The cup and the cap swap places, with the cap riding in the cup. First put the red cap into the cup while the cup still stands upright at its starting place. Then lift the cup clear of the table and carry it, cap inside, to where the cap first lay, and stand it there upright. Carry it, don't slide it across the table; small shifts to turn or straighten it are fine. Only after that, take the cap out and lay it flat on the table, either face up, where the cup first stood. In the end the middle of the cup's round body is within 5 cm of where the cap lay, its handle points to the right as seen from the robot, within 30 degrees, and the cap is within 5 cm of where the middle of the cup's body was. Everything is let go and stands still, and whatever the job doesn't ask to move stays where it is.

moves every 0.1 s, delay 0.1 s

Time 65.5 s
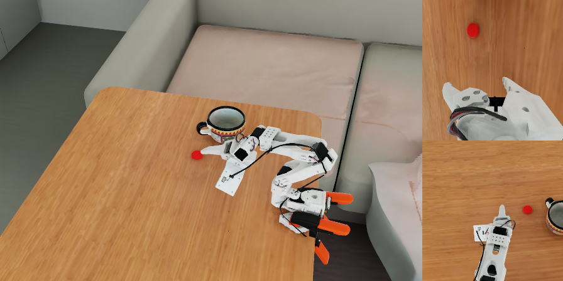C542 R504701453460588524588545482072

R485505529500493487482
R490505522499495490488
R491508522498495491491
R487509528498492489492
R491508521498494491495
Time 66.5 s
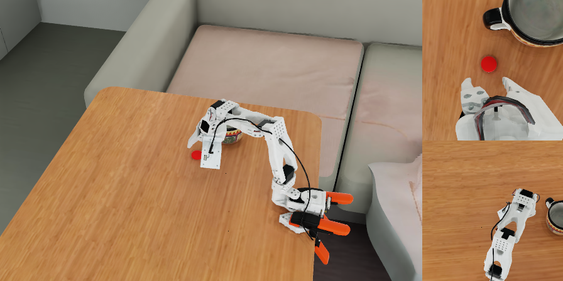C542 R492707475483597515599516505048

R498509508498498497500
R499509506499498497500
R499507506499498498500
R499507505499498498500
R499507505499499498500
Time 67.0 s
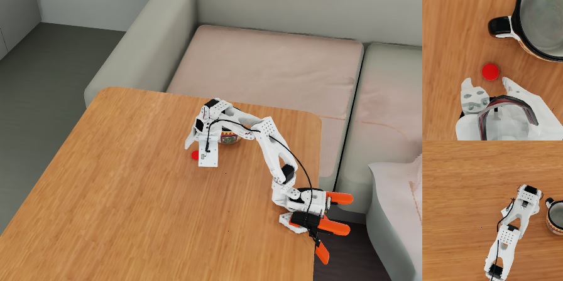C542 R491710477486598513599513508048

R499507505498499497500
R500505504
R501504502
R501501502
R502501502
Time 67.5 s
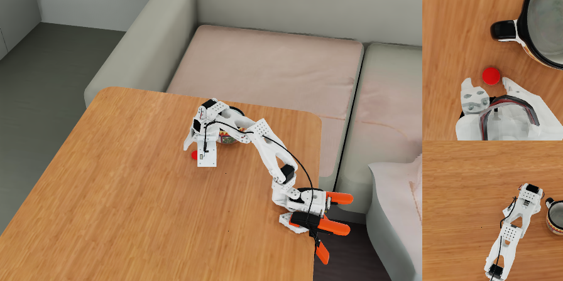C542 R490712478488599511599511509048

R502501502
R501500502
hold
hold
hold
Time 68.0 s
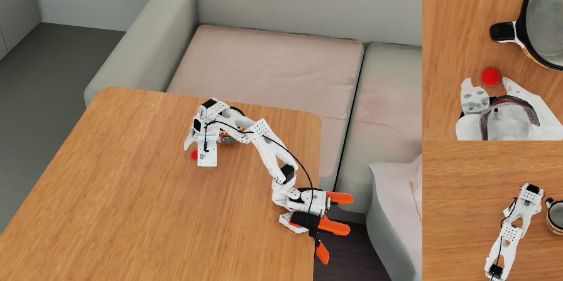C542 R490712479489599511599510509048

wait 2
R500503499
R499506498500499500500
R499505498
R498505499
R499506499
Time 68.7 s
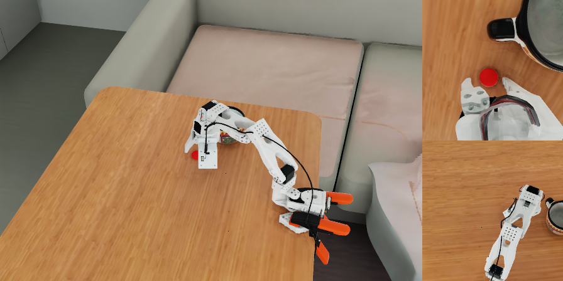C542 R491714479490599510599510509048

R500506499500499500500
R499505499499499499500
R499506500
R499508499
R500500500500500500500
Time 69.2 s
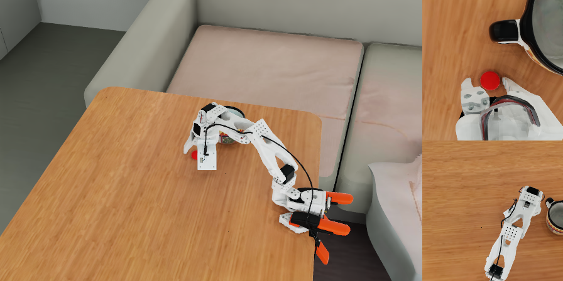C542 R490715479488599511599511510048

R500500500
hold
R500502499
R499502497500499500500
R498501495500498500500
R498500493499497499495
R498500494499498499495
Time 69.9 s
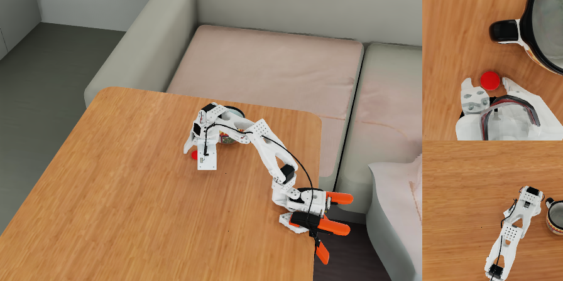C542 R490715479488599511599511510047

R498500494499498499491
R498500496500498500493
R498500497500499500495
R499500496
R499499497
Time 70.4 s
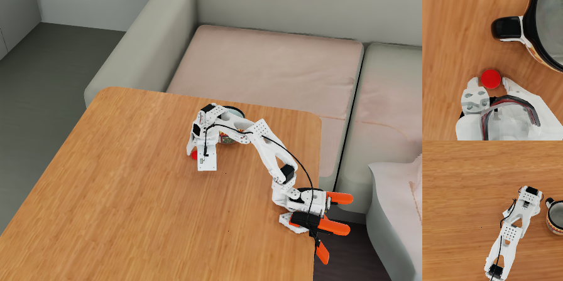C542 R490715478488599511599510511037

R499500498
hold
R499500499500500500483
R499500499500500500483
R500500499500500500489
